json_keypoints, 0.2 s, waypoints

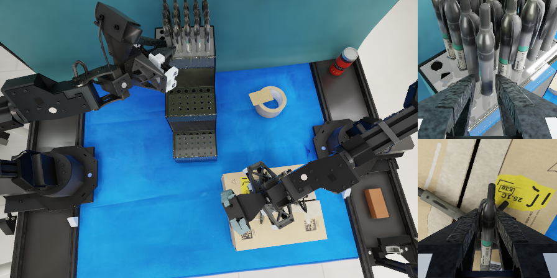R -135 -113 155, -4 12 -99, 95 32 0, 13. L 197 69 361, 68 -64 -36, -69 -73 -1, 17. Camera -146 18 779, 29 -3 -96, -11 -99 0
{"right": {"points": [-129.5, -127.6, 274.2, -150.0, -118.3, 155.2, -119.2, -107.9, 155.2]}, "left": {"points": [115.8, 146.1, 403.4, 184.8, 56.0, 360.4, 210.0, 82.5, 360.7]}}

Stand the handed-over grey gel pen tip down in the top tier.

{"right": {"points": [-128.8, -128.6, 285.8, -143.5, -117.2, 166.8, -124.5, -110.8, 166.8]}, "left": {"points": [106.5, 154.4, 405.4, 175.0, 63.7, 362.7, 200.4, 90.1, 363.0]}}
